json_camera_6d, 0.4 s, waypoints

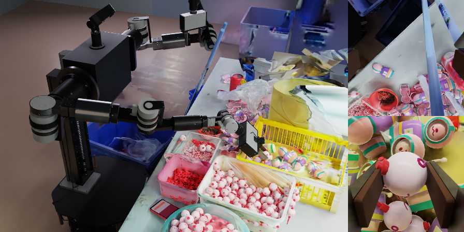R 412 171 1816, 69 58 43, -15 69 -71, 31. L 106 -408 2211, 2 82 57, 88 -29 38, 74. Camera 1271, 0 -83 -56
{"right": {"position": [0.412, 0.171, 1.816], "rotation": [0.706, -0.428, -0.565, -0.147, 0.692, -0.707], "gripper": 0.031}, "left": {"position": [0.106, -0.408, 2.211], "rotation": [-0.471, -0.494, 0.731, 0.882, -0.285, 0.376], "gripper": 0.074}}

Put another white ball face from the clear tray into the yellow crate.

{"right": {"position": [0.414, 0.176, 1.821], "rotation": [0.707, -0.427, -0.564, -0.146, 0.693, -0.707], "gripper": 0.044}, "left": {"position": [0.106, -0.408, 2.211], "rotation": [-0.471, -0.494, 0.731, 0.882, -0.285, 0.376], "gripper": 0.074}}
